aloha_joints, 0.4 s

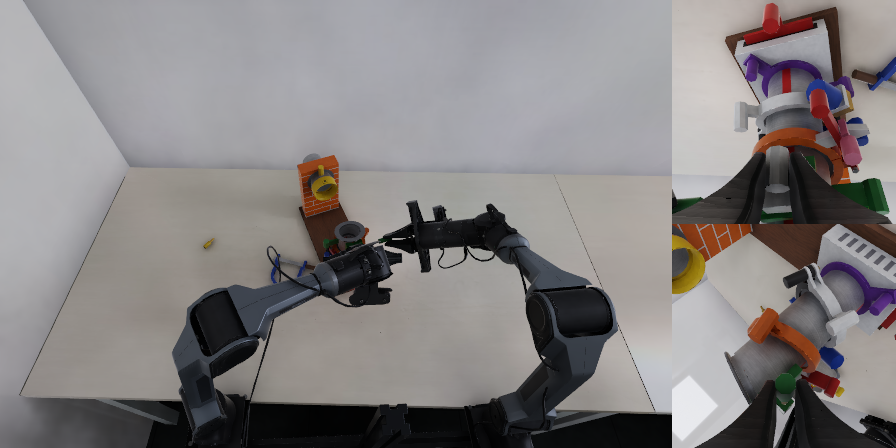R joints 0 101 -63 73 59 13, 356 -72 186, 20 85 -49, -67 -25 -70, 10. L joints -61 106 -85 32 63 106, 306 2 178, 52 5 -85, -9 100 0, 13. Camera -117 41 929, 57 2 -82, 3 -100 0
[-1.072, 1.849, -1.481, 0.553, 1.092, 1.846, 0.13, -0.006, 1.762, -1.095, 1.281, 1.038, 0.221, 0.10]

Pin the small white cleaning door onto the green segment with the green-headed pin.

[-1.072, 1.849, -1.481, 0.553, 1.092, 1.845, 0.00, 0.026, 1.742, -1.070, 1.301, 0.993, 0.222, 0.00]
